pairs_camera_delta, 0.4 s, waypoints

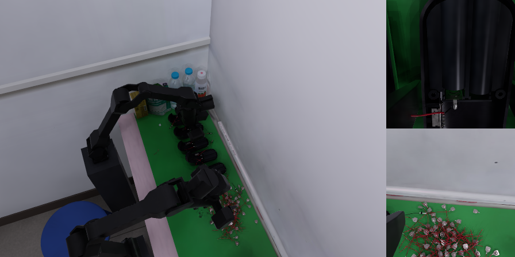R 102 203 931, 70 9 71, 41 76 -51, 86. L -17 11 1366, 1 54 84, 43 76 -50, 62. Camera 1166, 1 -55 -83

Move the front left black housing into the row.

R: position x=+0 y=+0 z=-1 rotation rx=+0.1 ry=+0.1 rz=+0.0 | L: position x=+0 y=-10 z=-15 rotation rx=+0.0 ry=-0.4 rz=+0.2 grip=+3
